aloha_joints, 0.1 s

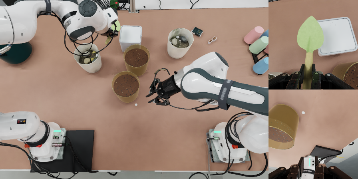R joints 35 -30 29 -157 79 141 73, 145 -70 267, -17 65 -74, -94 -34 -8, 27. L joints 6 16 -44 -118 39 146 -52, 551 153 233, 38 -7 -92, -21 -98 -1, 19. Camera -90 -18 1016, 35 3 -94, 0 -100 -3
[0.100, 0.286, -0.775, -2.056, 0.675, 2.540, -0.915, 0.21, 0.605, -0.517, 0.515, -2.744, 1.371, 2.457, 1.278, 0.31]

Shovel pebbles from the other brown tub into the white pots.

[-0.260, 0.557, -0.554, -1.739, 1.046, 2.433, -1.400, 0.00, 0.605, -0.517, 0.515, -2.744, 1.371, 2.457, 1.278, 0.30]
